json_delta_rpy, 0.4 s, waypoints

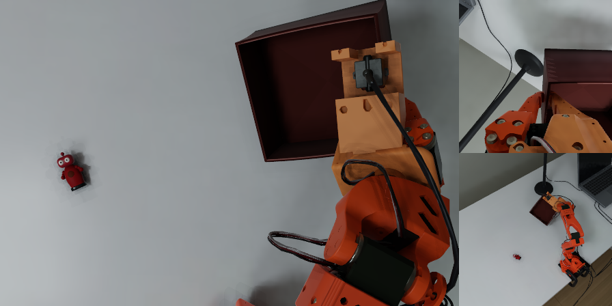R 243 -124 146, 69 -35 -63, -9 83 -55, 3. Camera 189 26 477, 3 -3 -100, 3 -100 3

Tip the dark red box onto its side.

{"arm": {"position": {"x": 1.1, "y": 26.3, "z": 18.1}, "rotation": {"roll": -12.0, "pitch": -3.3, "yaw": 10.8}, "grip": 0.00}}
